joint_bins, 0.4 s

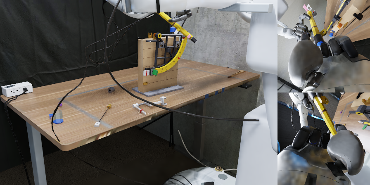R joints -5 -50 -35 -132 -102 55 -37, 390 85 392, 69 67 -26, 66 -73 -14, 18, tips -78 -150 221, -77 -178 223, -38 -138 130, -17 -140 127, 0 -149 119. L joints -15 59 60 -81 -53 -25 -71, 455 127 462, -65 -42 -63, 63 -76 -15, 36, tips -58 148 219, -57 193 220, -22 149 125, -2 151 121, 15 158 110. Camera -520 1135 496, 69 -64 -32, -68 -73 0

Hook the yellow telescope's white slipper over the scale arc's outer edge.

105 112 148 119 111 84 112 0 128 128 128 128 128 128 128 128 128 128 128 128 128 128 128 108 107 147 176 104 133 107 104 128 128 128 128 128 128 128 128 128 128 128 128 128 128 128
